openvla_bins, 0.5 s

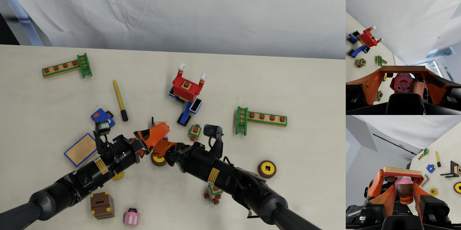R -28 68 790, -85 -39 35, 31 16 94, 41. L -35 41 796, 81 -51 28, 21 -19 -96, 95. Camera 989, 0 -46 -89

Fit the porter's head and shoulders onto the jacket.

123 142 131 127 128 117 0 121 115 126 130 128 117 255
